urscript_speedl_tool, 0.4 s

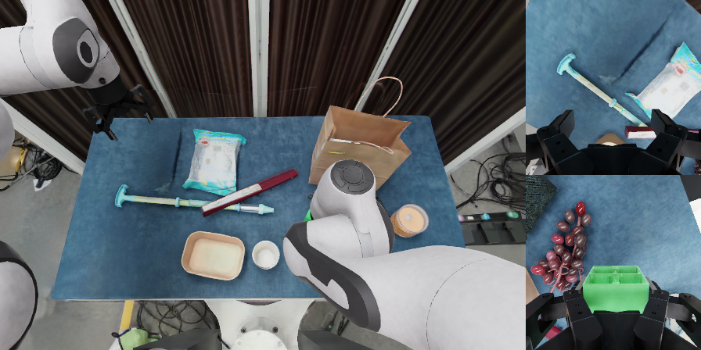R 142 759 190, 0 100 0, -47 0 -88, 59. L -328 614 403, 7 98 -19, 81 5 58, 85. Camera 872, 0 91 41, 100 1 0

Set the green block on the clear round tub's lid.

speedl(in_tool([0.088, -0.062, -0.028, -0.01, 0.00, 0.08]), a=5) # right
rq_move(165) # right
speedl(in_tool([0.000, 0.000, 0.000, 0.00, 0.00, 0.00]), a=5) # left
rq_move(0) # left
